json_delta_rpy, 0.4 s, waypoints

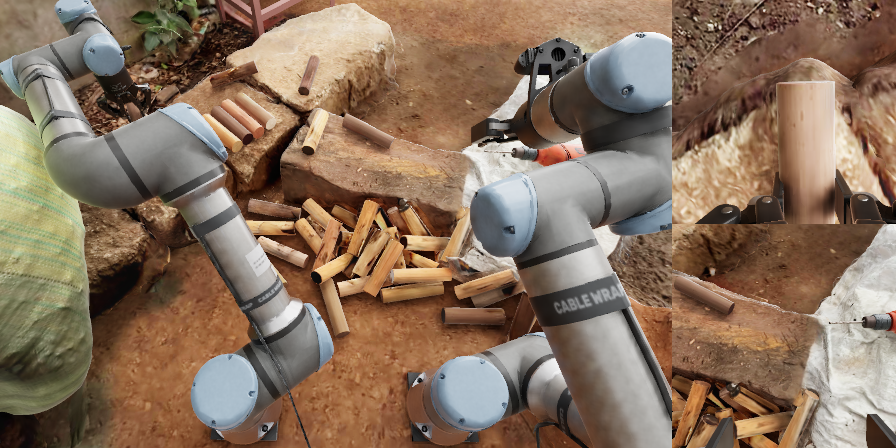R 377 -273 440, 50 -1 -87, 0 -100 1, 88. L 718 577 148, -5 -3 -100, 45 -89 0, 35. Camera -96 20 964, 50 0 -86, 0 -100 0

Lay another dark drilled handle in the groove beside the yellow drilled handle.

{"left": {"position": {"x": -5.3, "y": -28.9, "z": 43.4}, "rotation": {"roll": 0.0, "pitch": 0.0, "yaw": 1.2}, "grip": 0.00}}
